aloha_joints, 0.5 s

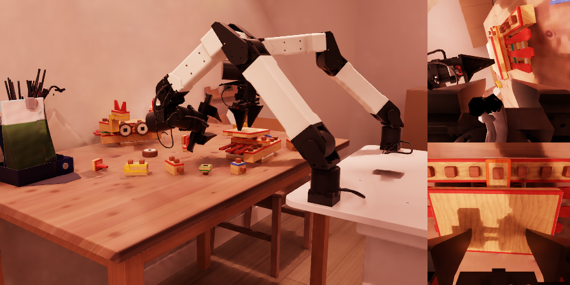R joints 40 139 134 -81 4 35, 384 -3 106, 8 0 -100, -7 100 0, 70. L joints 1 131 95 -69 72 29, 398 141 119, -8 -95 -30, 23 28 -93, 40. Camera -296 1139 334, 56 -80 -21, -82 -58 0
[0.013, 2.283, 1.658, -1.207, 1.259, 0.509, 0.45, 0.695, 2.427, 2.340, -1.412, 0.070, 0.612, 0.80]

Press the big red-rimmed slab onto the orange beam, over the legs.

[-0.034, 2.433, 1.739, -1.252, 1.408, 0.446, 0.46, 0.695, 2.427, 2.340, -1.412, 0.070, 0.612, 0.80]
